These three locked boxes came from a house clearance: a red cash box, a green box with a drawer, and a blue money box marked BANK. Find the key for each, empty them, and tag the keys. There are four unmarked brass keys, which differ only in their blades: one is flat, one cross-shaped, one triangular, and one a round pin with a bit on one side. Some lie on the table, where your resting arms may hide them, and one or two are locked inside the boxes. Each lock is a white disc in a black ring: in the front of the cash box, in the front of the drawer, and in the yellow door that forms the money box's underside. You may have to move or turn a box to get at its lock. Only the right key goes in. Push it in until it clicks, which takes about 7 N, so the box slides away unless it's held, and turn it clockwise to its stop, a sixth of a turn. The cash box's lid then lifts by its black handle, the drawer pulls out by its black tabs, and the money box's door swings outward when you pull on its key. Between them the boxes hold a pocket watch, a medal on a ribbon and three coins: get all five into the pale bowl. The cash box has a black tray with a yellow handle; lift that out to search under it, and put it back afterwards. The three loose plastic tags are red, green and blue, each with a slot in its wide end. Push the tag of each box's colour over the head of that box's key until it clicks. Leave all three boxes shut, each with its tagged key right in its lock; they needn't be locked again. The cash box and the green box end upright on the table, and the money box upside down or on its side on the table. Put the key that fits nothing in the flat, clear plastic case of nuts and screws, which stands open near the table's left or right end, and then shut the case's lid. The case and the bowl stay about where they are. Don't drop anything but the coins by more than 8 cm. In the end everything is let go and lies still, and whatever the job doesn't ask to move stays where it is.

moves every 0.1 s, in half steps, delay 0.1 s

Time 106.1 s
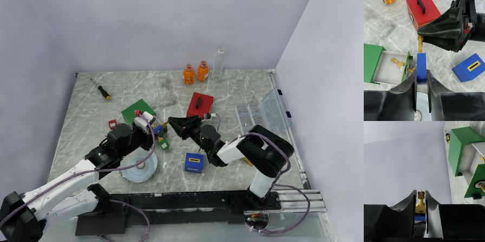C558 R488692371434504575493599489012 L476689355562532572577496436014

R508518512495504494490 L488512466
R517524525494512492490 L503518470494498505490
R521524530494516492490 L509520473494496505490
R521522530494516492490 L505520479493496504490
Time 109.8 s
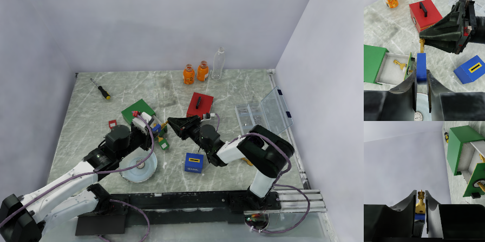C558 R488695373436508576496599487012 L476690357560531574578497438014

L509510513
R497498495 L511506513
R495496494 L512502514
R494494492 L513500514
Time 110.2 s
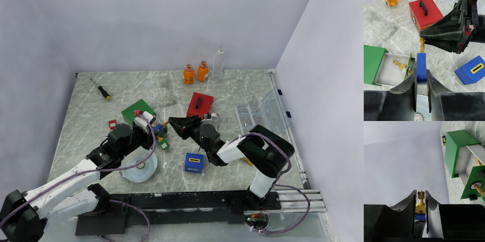C558 R489695374437509577497599486012 L477691358560532573578497438014

R495496494 L511494513
R496496495 L507490510
R496496495 L507488510
R497498495 L506488508
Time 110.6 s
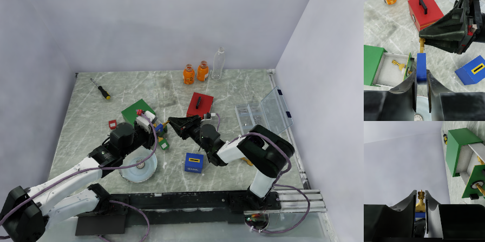C558 R489695373436508576496599487012 L478692359560533573578497437014

R498500496 L504490507
L504490507
L503492505
R504506503 L501494506
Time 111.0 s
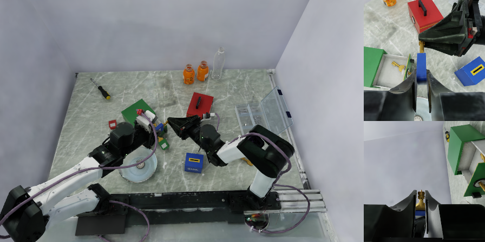C558 R488694372435507576495599487012 L478692359560532573578497437014

R503506501 L500494504
R503506501 L502494504
R501506502 L501494502
R501506502 L501494502
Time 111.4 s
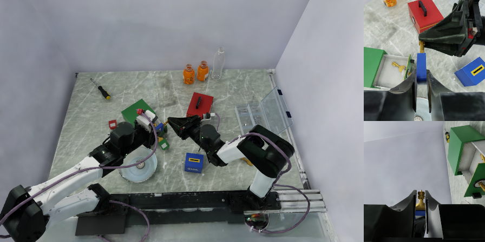C558 R488694373435507576495599487012 L478692359560532573578497437014

R500506500 L501494502
R500506500 L503494501
R500506500 L503494501
R500504500 L501496502
R500504500 L501496502
R500504500 L503496501
R500504500 L501496502
R494504492 L512494516
R488502484 L526494530
R488502484 L522494527
R481498476500492500490 L517492516
R479496475501484502490 L503490496505502496490
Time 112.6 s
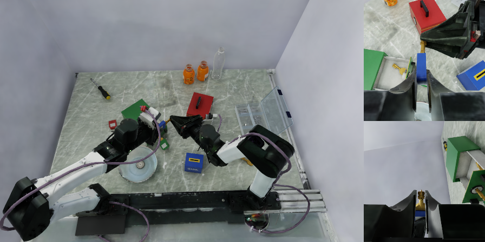C558 R491695376442508581495599487012 L480693363559534573579498438014

R483496479501482502490 L494494487505502496490
R482496478501482502490 L494494487505502496490
R482498478500482500490 L494496487
R483506479499484498490 L495504489
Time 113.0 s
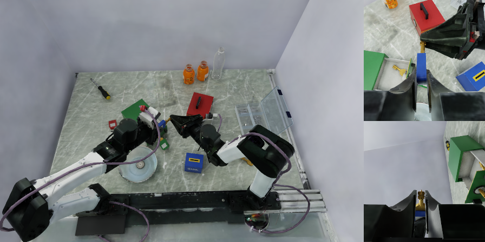C558 R491693375441506580493599488012 L480691362560532574578498438014

R483510479498486496490 L495508489
R483510479498486496490 L496510491
R483510479498486496490 L496508491
R484510481498486496490 L496508493
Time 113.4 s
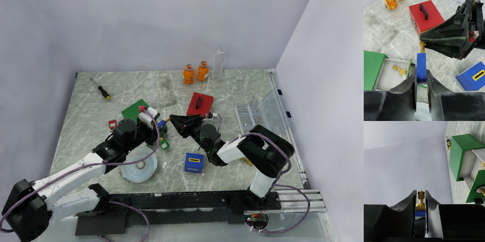C558 R490693375439506579493599488012 L480691362560531574578498437014

R488510484498490496490 L498508496
R489508487498492496490 L499506498
R493504490501494497490
R493502490501494497490
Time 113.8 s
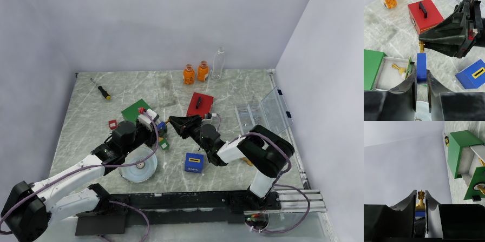C558 R489695374438508578495599486012 L479692361560532573578497437014

R494500492
R494498492 L503496501
R494498492 L503496501
R494498492 L503496501
R494498492 L503496501
R494498492 L503496501
R494498492 L503496501
R494498492 L503496501
R495498494 L503496501
R494498492 L503496501
R487496482 L511492513
R478494473 L520488523
R479494475 L520488523
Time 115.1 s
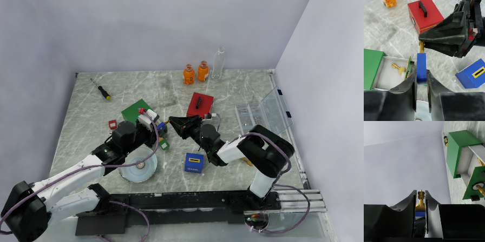C558 R490696374438509578497599486012 L479693361560533573578497437014

R478486473504494503490 L520480522
R481478480505490506490 L505474506505502496490
R488478488506490508490 L496476493505502496490
R487478486506490508490 L495476494505502496490
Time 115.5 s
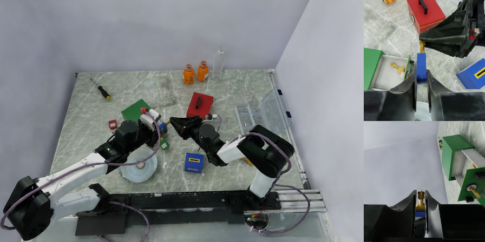C558 R490697375440511579498599484012 L480695362560534573578497437014

R487480486505490506490 L496480495
R490490489504492503490 L497488499
R491496491501494502490 L498494501
R491496491501494502490 L498494501
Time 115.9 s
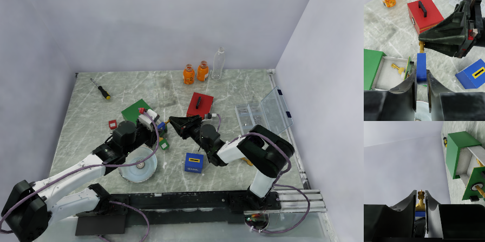C558 R490695374438508578496599486012 L479693361560532573578497437014

R493496490501494502490 L498494501
R493496490501494502490 L498494501
R491496491501494502490 L498494501
R491496491501494502490 L498494501
R491496491501494502490 L498494501
R491496491501494502490 L498494501
R493496490501494502490 L498494501
R491496491501494502490 L498494501
R491496491501494502490 L498494501
R491496491501494502490 L498494501
R483492479501494502490 L510488515
R472490467501494502490 L520484528
R472490467501494502490 L520484528
R472482467504492503490 L520476526
R477474476506488508490 L505470506506500495490
R485474487506486508490 L491472491508500494490
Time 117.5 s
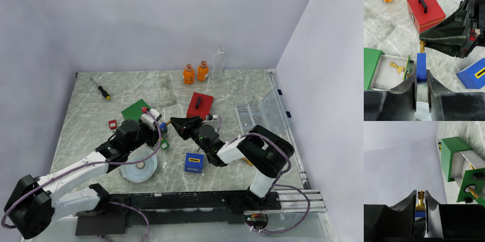C558 R491698375442512580499599484012 L480695362560536572578497437014

R484474486506484508490 L491472491508500494490
R484478486506486508490 L494478492506500495490
R491486491504490505490 L498484501
R493492495502494504490 L502490504
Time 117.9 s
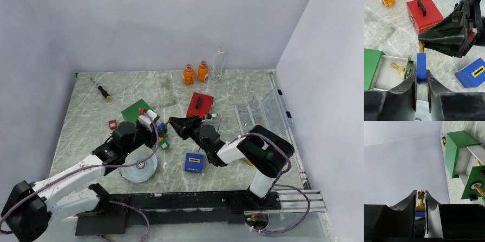C558 R490695374438509578496599486012 L479693360561532572577497436014

R493492495501494502490 L500490504
R493492495 L500490504
R493492495 L500490504
R493492495 L500490504
R493492495 L500490504
R493492495 L500490504
R493492495 L500490504
R493492495 L500490504
R493492495 L500490504
R493492495 L500490504
R493492495 L500490504
R493492495 L488490490
R493492495 L479488475
R493492495 L466488459
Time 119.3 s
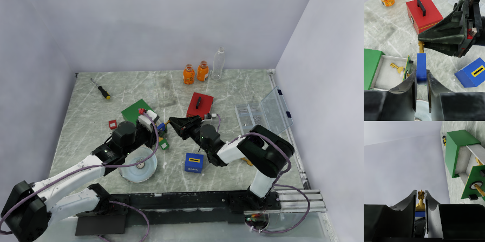C558 R489695373436508576496599486012 L479693359562532572577496436014

R499494503 L459488453
R509500513500508500490 L469492455
R520506528499516498490 L482496460
R530512539497524495490 L497502466495496504490
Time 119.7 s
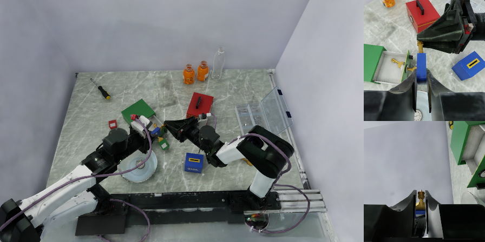C558 R484692367427504568494599488012 L475690353562529573577497436014

R531516540495526494490 L507506470493496504490
R532518542495528494490 L506508475493498504490
R532518542495528494490 L506508477492502502490
R532518542496526495490 L509508491491506500490
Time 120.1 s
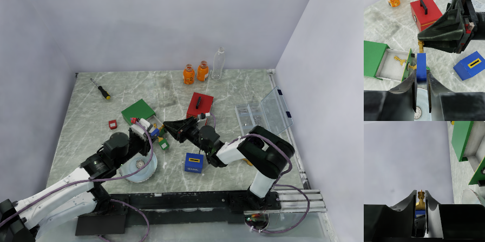C558 R484692366426505567495599487012 L474690352558529576580500440014

R532516542497526495490 L511510504491506500490
R529514541498526496490 L512510512491506500490
R527510538498524496490 L515506513493508499490
R522504531502520499490 L512500505495508498490
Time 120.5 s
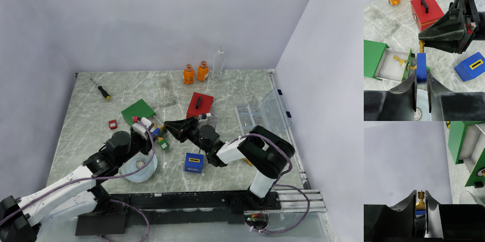C558 R485694368429508570497599485012 L475692354558531576580499440014

R519500524503516501490 L506496499495508498490
R514498520503514501490 L504496494496508500490
R506496508503506501490 L505496491496508500490
R479472475507488510490 L501506488491508504490
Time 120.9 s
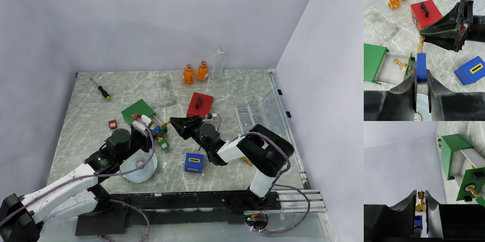C558 R492701377443515581501598482012 L476690356560526576579497439014

R466452463510480515490 L496516488488506508490
R466450463511478517490 L495520489487504511490
R471452468510480515490 L495520489487504511490
R480456477510484515490 L495524489487502511490
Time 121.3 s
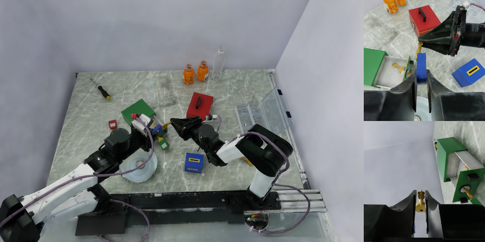C558 R490699374440513579501599484012 L477687356562524575578496437014

R486464485506488513490 L492534488486502512490
R492472488504492509490 L489540487486500513490
R495482494503496505490 L490536489487500511490
R499492498 L492528493491500509490
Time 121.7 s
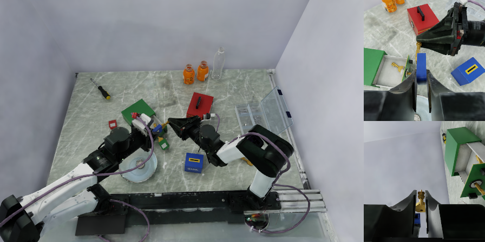C558 R488695373436508576497599487012 L477689355562527574577496437014

L496518495494500505490
R502508504 L497510499
R502508504 L498504501
R502508504
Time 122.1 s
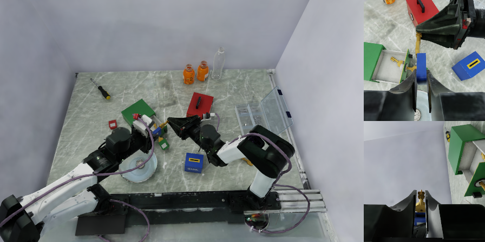C558 R488694372435506576495599488012 L476692354561532573577496437014

R502508504
R502508504
R501508502
R501508502
R501508502
R501508502 L501494506504506498490
R501508502 L501490511508510498490
R501508502 L501490511508510498490
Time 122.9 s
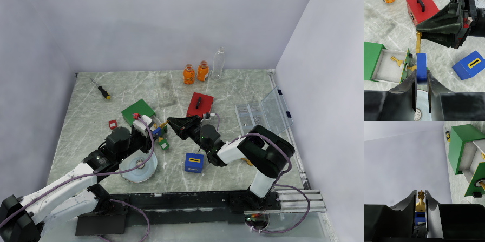C558 R488694372435506576495599488012 L475692355561533572577497436014

R500508500 L505490506507510496490
R500508500 L511492504505508497490
R500506500 L512494505504506498490
R501506502 L511496508
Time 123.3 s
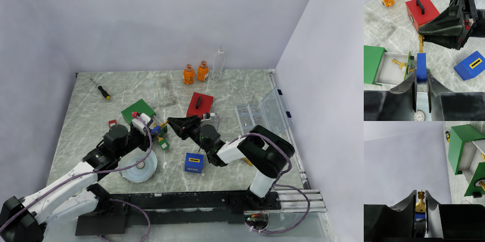C558 R488694372435507576495599487012 L475692356563531571575498434014

R501506502 L512494512
L515488513505502496490
L518484514506502495490
R497496499 L520478513506502495490
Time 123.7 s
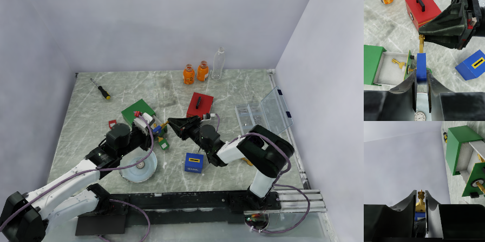C558 R488695373436508576497599486012 L476694358563533570575498434014

R497492499 L520478513506502495490
R496492497 L519476511506502495490
R493492495 L515476508507502492490
R492492493 L513476505507502492490
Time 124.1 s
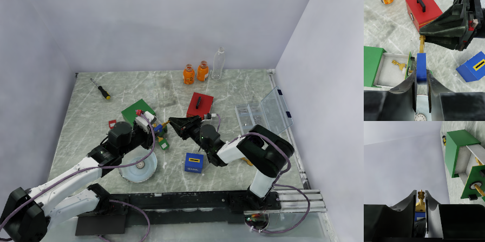C558 R489696374437509578497599486012 L477694359562534570575498434014

R492492493501494502490 L513476503507502492490
R492492493 L513476503507502492490
R492492493 L513476503507502492490
R492492493 L511476504507502492490
R492492493 L511478504506502495490
R492494493 L509480505506502495490
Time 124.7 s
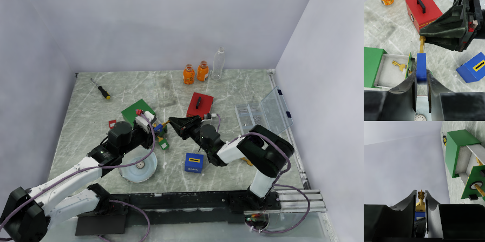C558 R489695373437508577496599486012 L477693359563533571575498434014

R493496495 L508484503505500496490
L504486505
R502500504 L502488504
R502500504 L502488504
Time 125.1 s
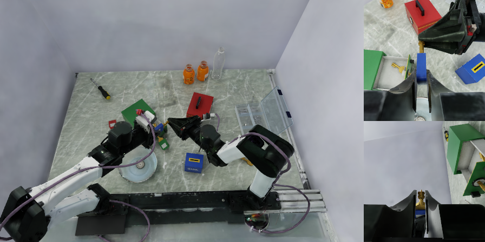C558 R488694372435507575495599487012 L478692359564531570575498433014

R502500504 L502488504
R502502504 L502490504
R502504504 L501492502
R501506502 L501494502
R501508502 L502494499
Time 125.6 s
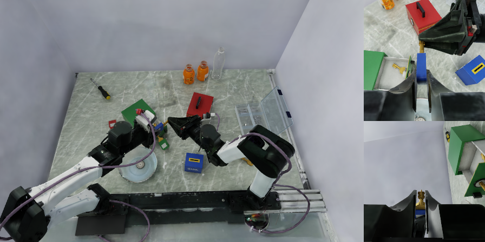C558 R488694373435507576495599487012 L478692360563531571575498434014

R501506502 L502494499
R501508502 L502496499
R500508500 L502496499
R502508499 L502496499
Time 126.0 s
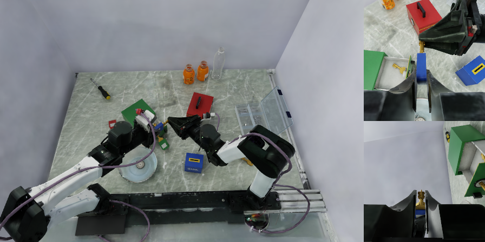C558 R488694373435507576495599487012 L478692360563531571575498434014

R502508499 L502496499
R502508499 L502496499
R502506499 L502496499
R502506499 L502496499
R495506494 L515496513
R488504486 L527494527
R488504486 L526494525
R484500481 L522490518
R482498478501486502490 L508492498505504496490
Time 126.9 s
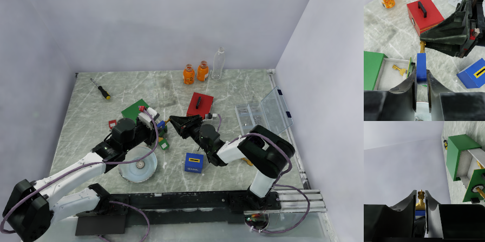C558 R490695375441508581496599487012 L479693363562533571576498435014

R487498482501484502490 L498494487505504496490
R487498482501484502490 L498494487505504496490
R484500481501484502490 L498496487505504497490
R487508482499484498490 L499504489
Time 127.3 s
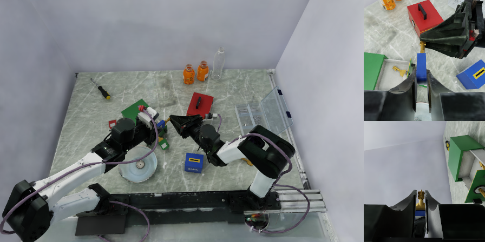C558 R490693375441506581493599488012 L479690362562531572576498435014

R487514482496484497490 L500510491
R487516482496484497490 L500512491
R487516482496484497490 L500512491
R488516484496486497490 L500512491
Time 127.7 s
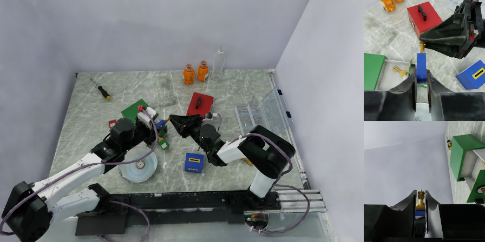C558 R490693375440505580493599488012 L479690362563530572576498435014

R488514486496488497490 L499510494
R489512487498490496490 L501510497
R492510488499492498490 L502508499
R493508490499494498490 L502504499
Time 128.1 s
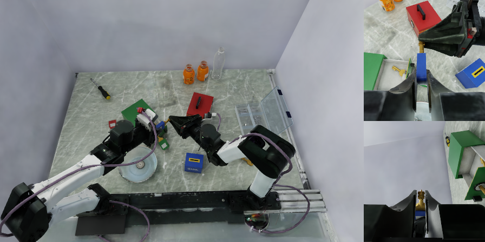C558 R489694374438507578495599487012 L479692361563530571575498434014

R493504490
R494502492
R494500492
R494500492
R494500492
R494500492
R494500492
R494500492
R494500492
R494502492
R494500492
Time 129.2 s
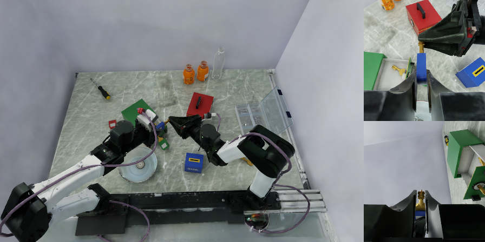C558 R489694374437508578495599487012 L479692361563531571575498434014

R487498482 L512494512
R478496473 L522490523
R478496473 L520488523
R477486471502494504490 L518478518
R480480477505490506490 L504476500505502496490
R488480484506488508490 L492478488505502496490
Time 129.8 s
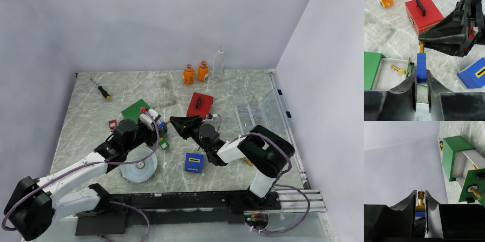C558 R491697375441511580498599485012 L480695362563533571575498434014

R487480482506486508490 L494478487505502496490
R487484482505488506490 L495482489
R488492486502490504490 L497492495
R491498487501492502490 L498498496
